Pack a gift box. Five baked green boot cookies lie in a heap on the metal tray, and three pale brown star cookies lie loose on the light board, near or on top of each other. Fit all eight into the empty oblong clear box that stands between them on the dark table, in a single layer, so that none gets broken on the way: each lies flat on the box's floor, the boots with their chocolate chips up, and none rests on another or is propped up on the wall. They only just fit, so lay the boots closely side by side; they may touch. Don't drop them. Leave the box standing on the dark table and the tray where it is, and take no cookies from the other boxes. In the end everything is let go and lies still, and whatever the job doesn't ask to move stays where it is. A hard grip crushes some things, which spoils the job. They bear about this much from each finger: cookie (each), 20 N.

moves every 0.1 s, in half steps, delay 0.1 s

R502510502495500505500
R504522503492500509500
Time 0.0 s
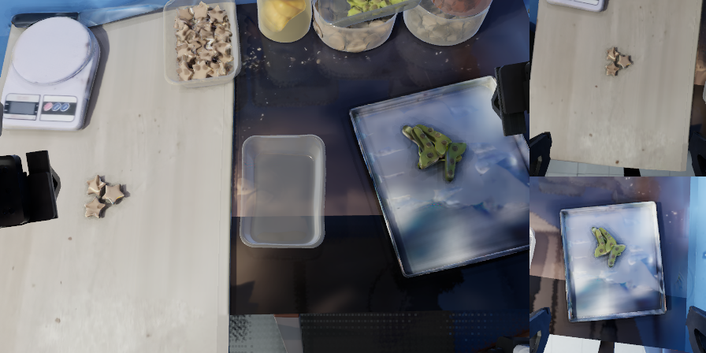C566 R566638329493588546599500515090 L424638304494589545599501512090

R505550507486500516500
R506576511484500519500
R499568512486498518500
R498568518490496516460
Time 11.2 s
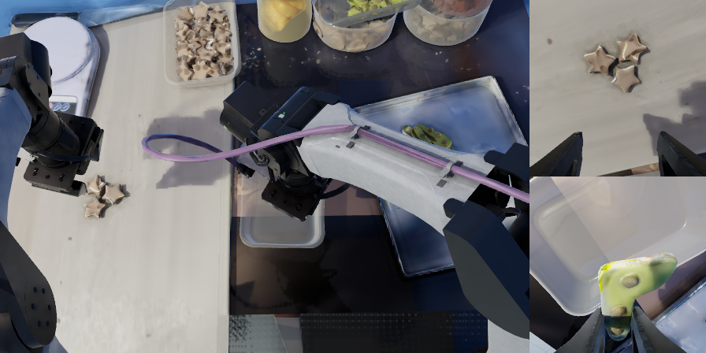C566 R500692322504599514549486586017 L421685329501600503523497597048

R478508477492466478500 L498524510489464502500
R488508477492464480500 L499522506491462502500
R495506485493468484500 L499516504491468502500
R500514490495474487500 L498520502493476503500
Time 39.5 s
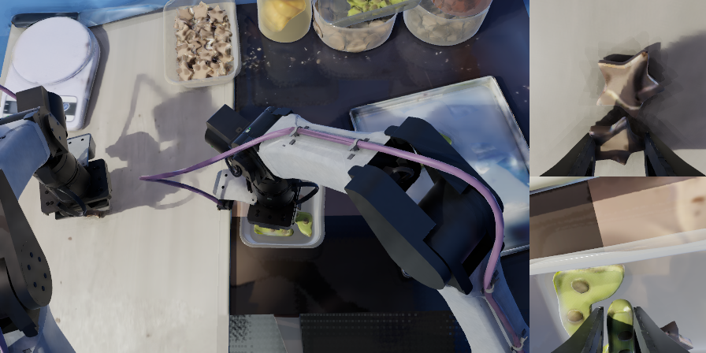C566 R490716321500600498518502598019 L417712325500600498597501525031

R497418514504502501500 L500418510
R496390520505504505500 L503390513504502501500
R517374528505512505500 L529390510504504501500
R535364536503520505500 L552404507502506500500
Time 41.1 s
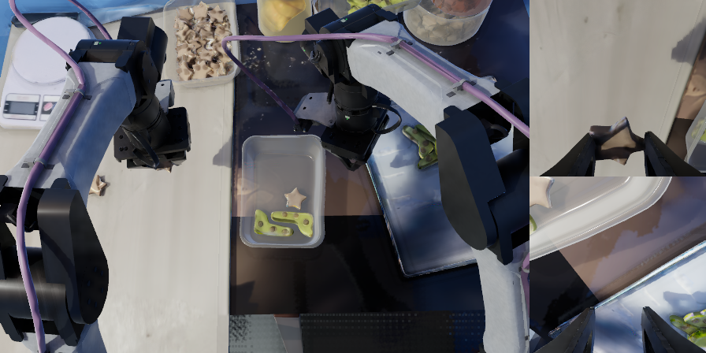C566 R523697339505599487547509588030 L453690336500600500599500512031

R552484544502504500500 L563512523498500502500
R561484550502506498500 L575512530498500502500
R550482543 L560514525
R554480544504506499500 L563516520496502501500
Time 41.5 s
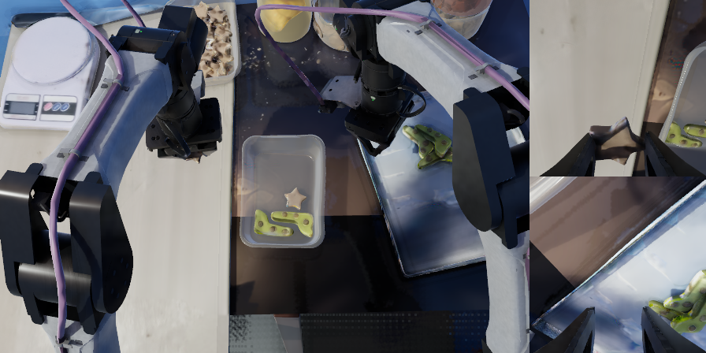C566 R531697344505599484553511584030 L464690340500600501599500510031

R556480546503506496500 L563514520
R563480552503508496500 L574514528496500501500
R551482541 L559516521
R552482534503506496500 L557518512493502503500
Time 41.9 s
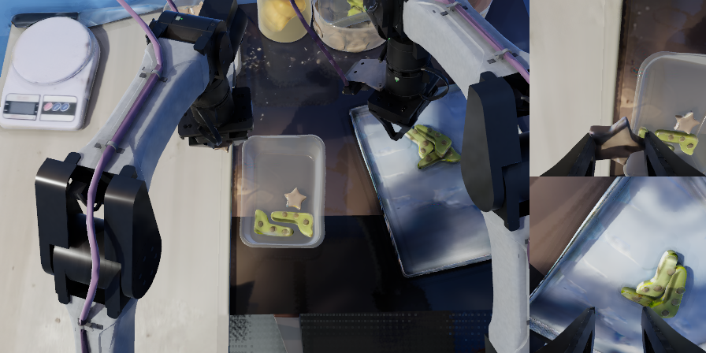C566 R542697351505598482560511579030 L477690344500600502600500507031

R544482532503506496500 L547518508493502503500
R540484535505506497500 L546518514
R535484530506504499500 L535520509
R530492523506504499500 L528528504495502503500
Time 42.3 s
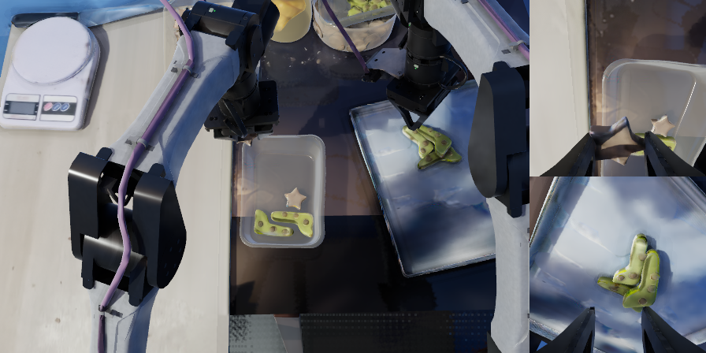C566 R547698354506598481563511577030 L483690346500600501600500506031

R522496521506502499500 L520534502495502503500
R514500521509502498500 L516538503
R512502523509502498500 L515538507
R509498524511502498500 L512534509
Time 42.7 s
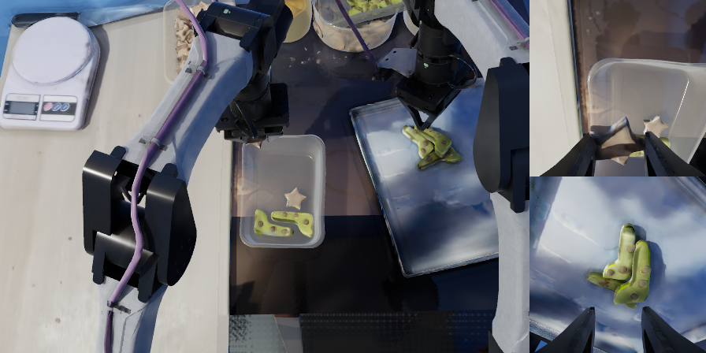C566 R550699354506598479565512575030 L486692345499600500600501504031

R509502524510502500500 L510534510
R508506522510502500500 L510534512
R506510522510500500500 L508538512
R504506519510500500500 L507538508
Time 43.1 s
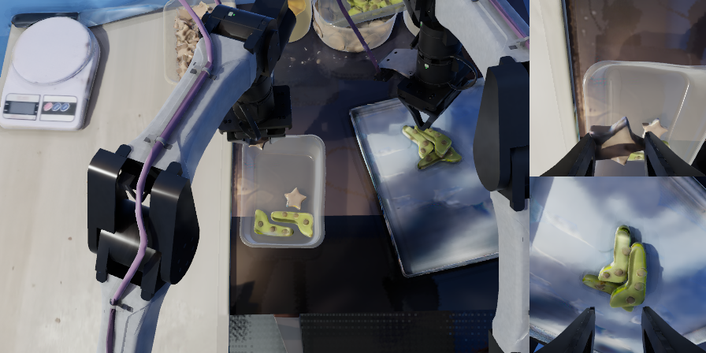C566 R551700355506598479566512574030 L486693346499600500600501504031

R504502519510500500500 L505536503
R504496519510500500500 L505532503
R504494519510500500500 L505530503
R505494517508500500500 L504528503
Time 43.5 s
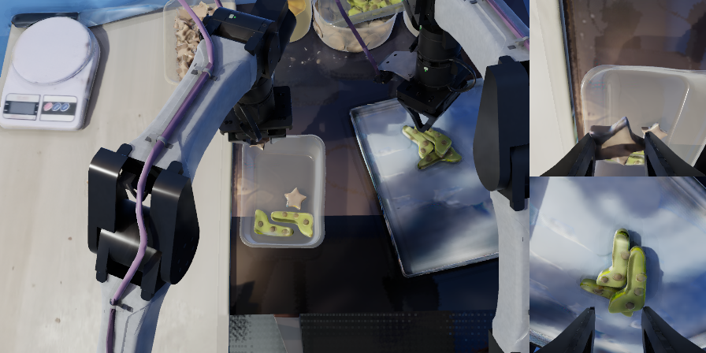C566 R551702355506598480566511574030 L487694346500600500600500505031

R505492517508500500500 L504528503
R503492515508500500500 L504526501
R503492513506500499500 L502518500
R502492511 L500508500
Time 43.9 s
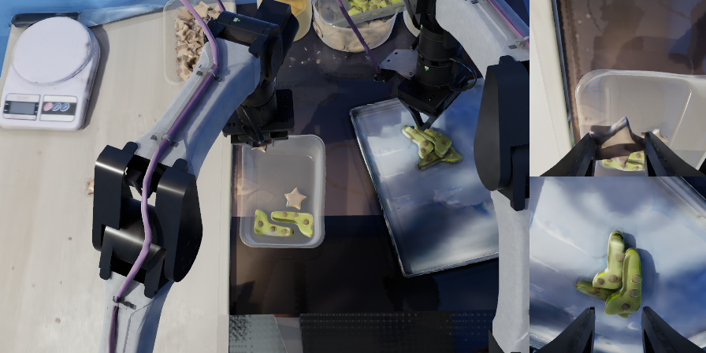C566 R551702356506598481566510574030 L487698346499600499600501505031

R501492506
R499492506 L498498502
R499492506 L498496502
R499492506 L498496502
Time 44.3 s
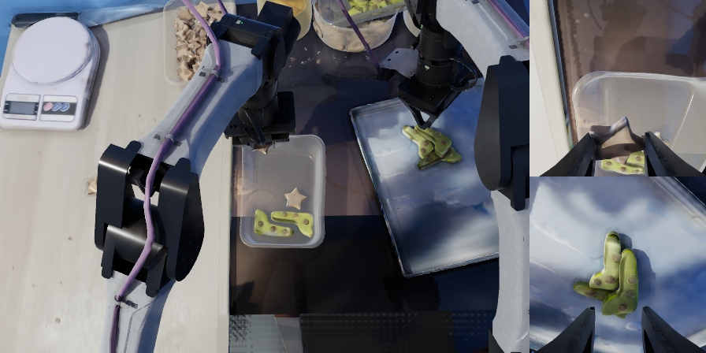C566 R551702356506598482566509575030 L487699346499600499600501505031

R499492504
R498496500
R500496498
hold
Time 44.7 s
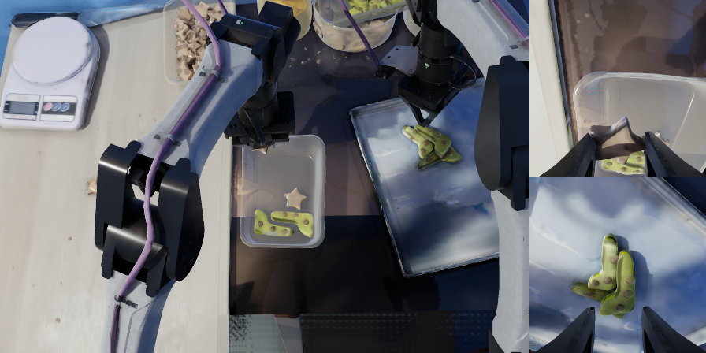C566 R551701357506598483566509575030 L487698346498600499600502505031

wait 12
R500500500 L500504500
R500504502 L500508498500496500500
R502508500 L500512498500488500500
R502510500 L500516498500480500500
R504514501500498500500 L500522498500468500500
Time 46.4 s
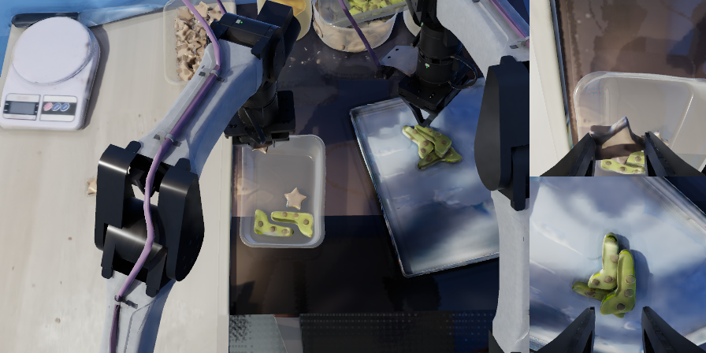C566 R551701357506598483566509575030 L487698346499600499600501507031

R504516501500496500500 L501524496500460500500
R504518501 L501524496500450500500
R506520501502494502500 L501522496500444498500
R506524501502494502500 L502524498500440498500
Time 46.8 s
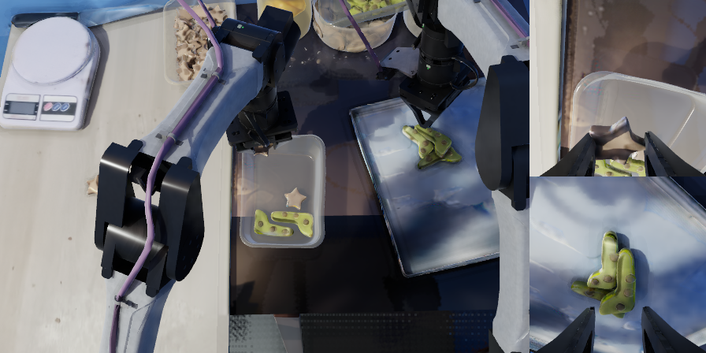C566 R552702357506598482566509575030 L487701346498600498597502525031

R505524503502492502500 L503526496500440498500
R505522505504492503500 L505526497500438498500
R503524505504492503500 L505528497500438498500
R504526503502494500500 L505528497500442498500
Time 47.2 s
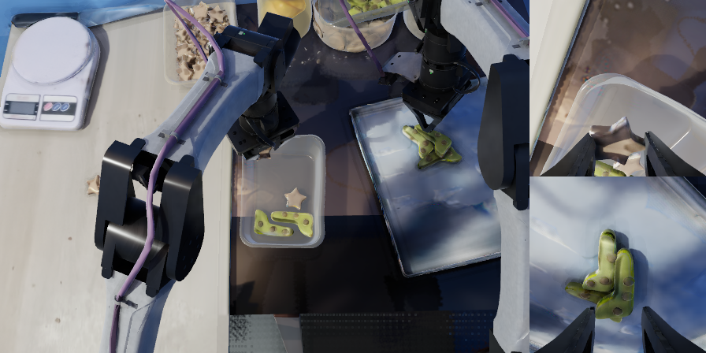C566 R553704356506598482564510576030 L486704346498600498586502550031

R505524505502494500500 L505530495500446498500
R505524507504494501500 L504532493500454500500
R505528503502494500500 L504534493500462500500
R504530501 L505528495500472500500
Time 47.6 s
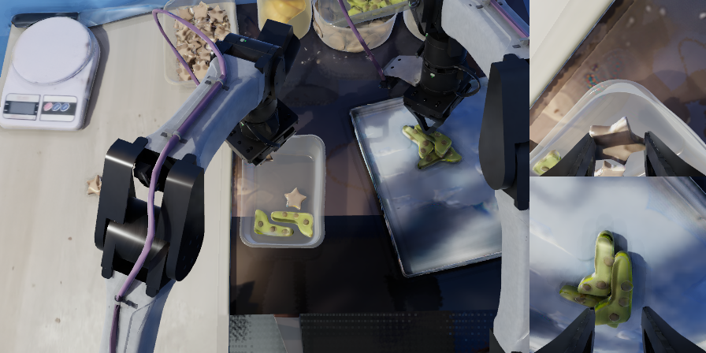C566 R554706356506598482562510578030 L486707346498600498572502570031

R504526503 L505526495500480500500
R501526504 L504524493498488500500
R501524504 L502528490498494500500
R502524502 L502530490
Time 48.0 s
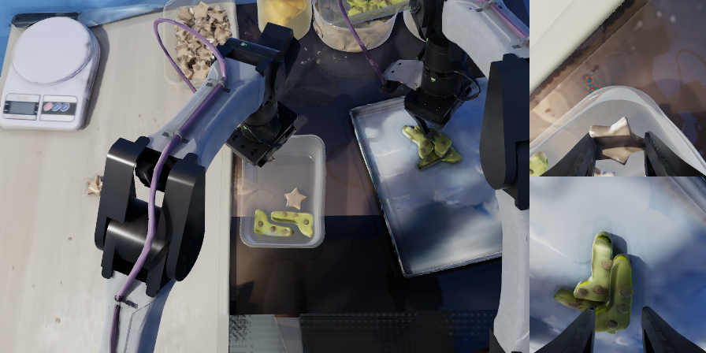C566 R554708356506598483561510578030 L486709347499600499565501576031

R502526500 L502530490
R502526498 L502526492
R502526500 L502528490
R502526500 L501528488
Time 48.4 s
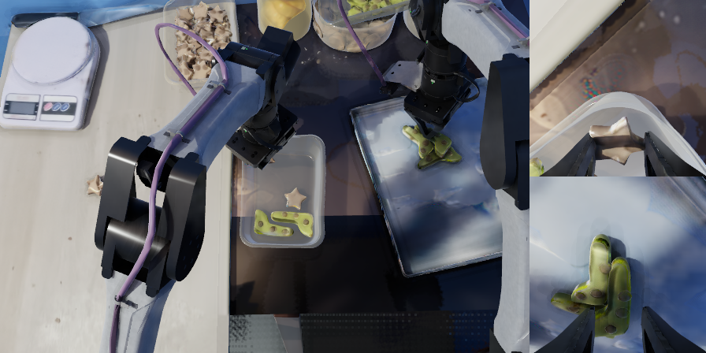C566 R554709356506598483561509578030 L486710347499600500565501576031

R502526500 L502528488
R502526500 L502526488
R502526498 L501526488
R502526498 L501528488
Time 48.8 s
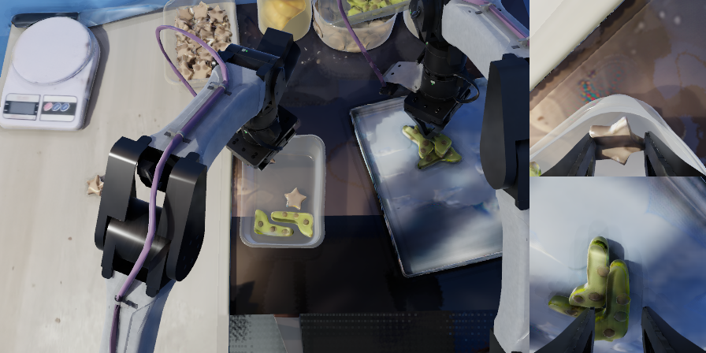C566 R554710356506599484561509578030 L486711347499600501565500576031

R500526498 L501528486494498501500
R500524498 L501528486494498501500
R500524498 L501530486494498501500
R501526496 L501532486494498501500
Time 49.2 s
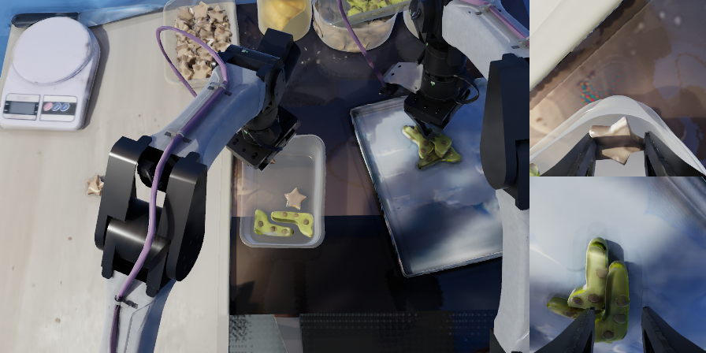C566 R554711356506599484561509579030 L486711347499600501564500576031

R501524496 L499536484493498503500
R501520496 L499534484491498502500
R500516498 L499532484491500502500
R500516498 L499528484493500503500
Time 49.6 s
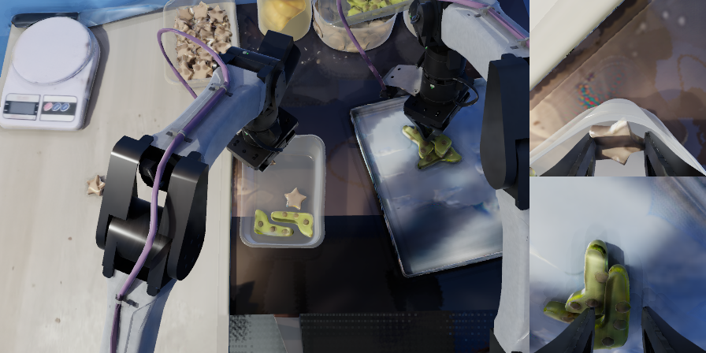C566 R554712356506599484561509579030 L486713347499600500564501577031

R500514498 L501522486
R501514496 L501520486
R501514496 L501520486
R501514496 L501518488
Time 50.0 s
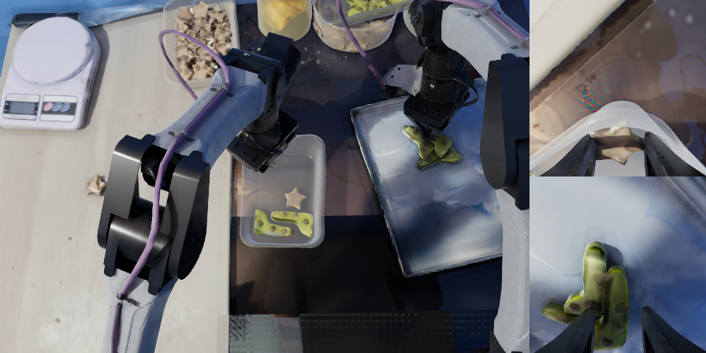C566 R554712356506599485561508579030 L486714346499600499564501577031

R501512496 L500514492
R501510496 L499508496
R500506498 L498504498
L498504498
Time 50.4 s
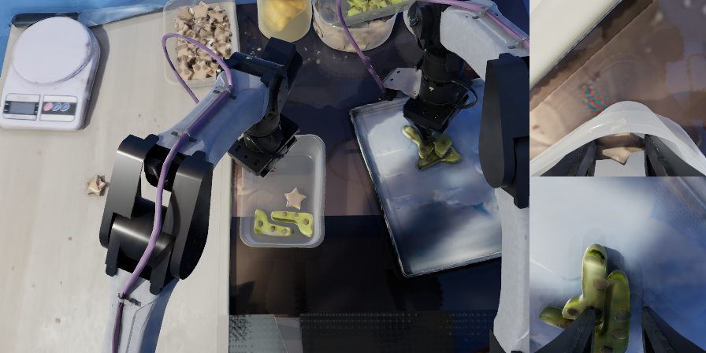C566 R555713356506598484561509579030 L486715345498600498564503576031

L498504498
L498504498
R500500500500500502483 L498504498498498500506
R500500500500500502483 L498504498498500500506
R500500500500500500490
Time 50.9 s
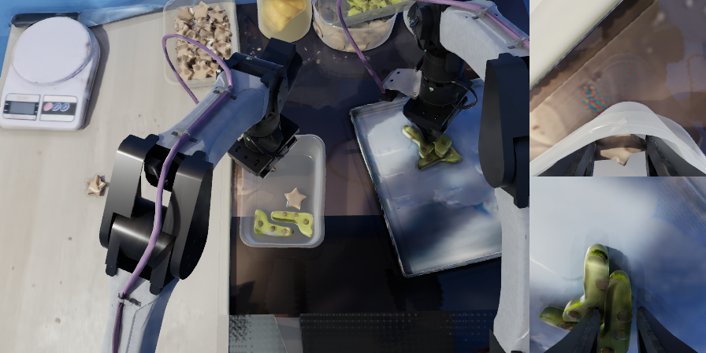C566 R554713355506598483561510579020 L486715345498600498564503577034

R501500504 L498504500
R499500504 L498504500
R499500504
R500476508 L501480504500500500500
R499452512 L504456509
R496418509502498500500 L501422506500502498500
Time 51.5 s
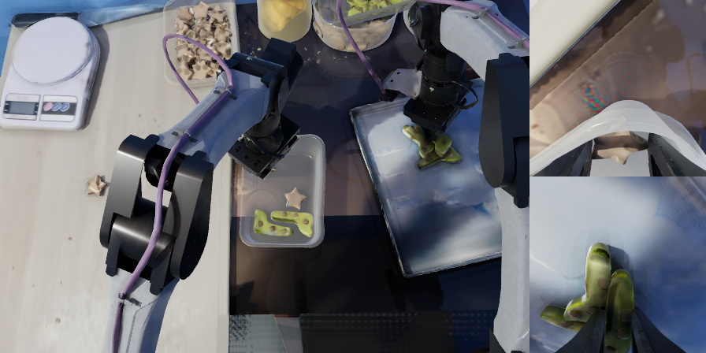C566 R554713356506598483560510579016 L486715345498600497564503577036

R495394497500496502500 L493390505502506498500
R476390479499486504500 L469376493502514498500
R459384471501478506500 L448366487503524496500
R439400471505476507500 L423378488507528497500
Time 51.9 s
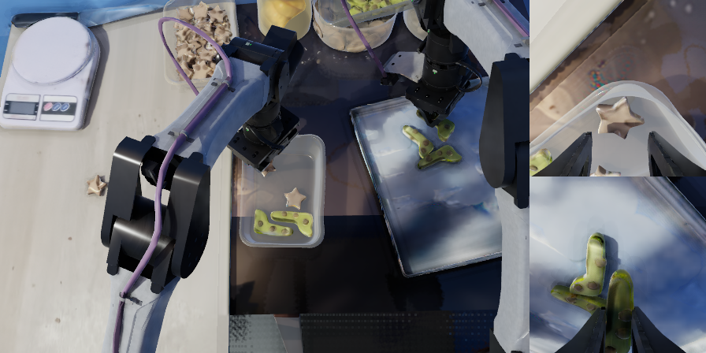C566 R554704358506599484559509580016 L485708345497600494566506574036

R421420477509474508500 L410396491509528496500
R419444479508478510500 L411422487507528497500
R419460479506480509500 L415444488507530497511
R421466479506482509500 L416454490507532497511
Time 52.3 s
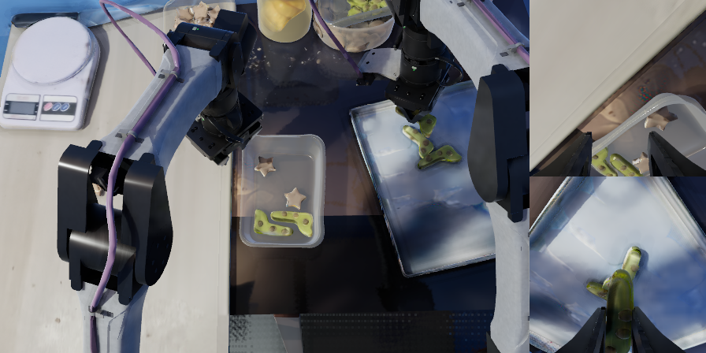C566 R543697355507599487548508587016 L472699343498600494573506568039

R418466481508482510500 L415452494511532496506
R414464482510482512500 L414448502515532495500
R413464484512482513500 L413446506517532495500
R413464486512482513500 L415446507517532495500
